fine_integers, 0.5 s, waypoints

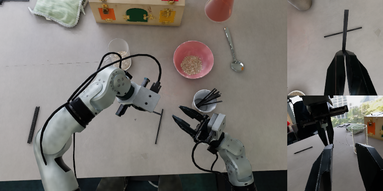R 274 -84 181, 53 84 10, 83 -50 -23, 27. L 292 9 149, -22 -47 -86, -91 42 0, 3. Camera 158 2 860, 23 2 -97, 4 -100 -1
27366,-8364,18067,-15547,-6305,-15009,2665,29164,878,14928,14236,-22421,3984,277

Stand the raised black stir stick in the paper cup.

26593,-7267,18626,-14935,-6383,-15123,2768,30147,835,16471,14911,-21102,4760,0
